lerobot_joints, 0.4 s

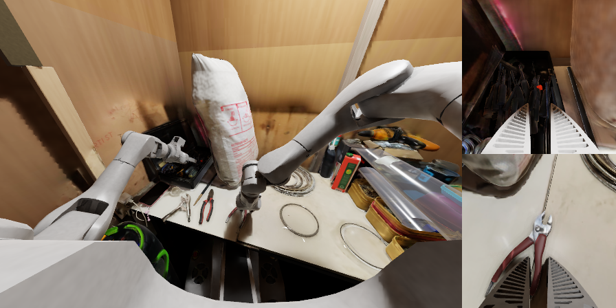R joints 23 -22 -137 -128 163 27 -53, 180 -55 21, 34 -3 -94, -8 -100 0, 31. L joints 57 33 7 -97 -23 70 -20, 467 273 130, 70 -24 -67, -33 -95 0, 36. Base. Camera -238 24 587, 87 0 -50, 0 -100 0
{"right_j1.pos": 22.6, "right_j2.pos": -21.8, "right_j3.pos": -137.5, "right_j4.pos": -128.0, "right_j5.pos": 163.1, "right_j6.pos": 27.5, "right_j7.pos": -52.6, "right_grip.pos": 26, "left_j1.pos": 57.0, "left_j2.pos": 33.1, "left_j3.pos": 7.4, "left_j4.pos": -97.3, "left_j5.pos": -23.0, "left_j6.pos": 70.0, "left_j7.pos": -19.5, "left_grip.pos": 30, "forward.pos": 0.0, "left.pos": 0.0, "turn_left.pos": 0.0}

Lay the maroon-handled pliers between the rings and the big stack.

{"right_j1.pos": 22.6, "right_j2.pos": -21.8, "right_j3.pos": -137.5, "right_j4.pos": -128.0, "right_j5.pos": 163.1, "right_j6.pos": 27.5, "right_j7.pos": -52.6, "right_grip.pos": 0, "left_j1.pos": 50.3, "left_j2.pos": 38.6, "left_j3.pos": 18.0, "left_j4.pos": -81.5, "left_j5.pos": -21.7, "left_j6.pos": 54.5, "left_j7.pos": -33.7, "left_grip.pos": 70, "forward.pos": -0.1, "left.pos": 0.0, "turn_left.pos": 0.0}
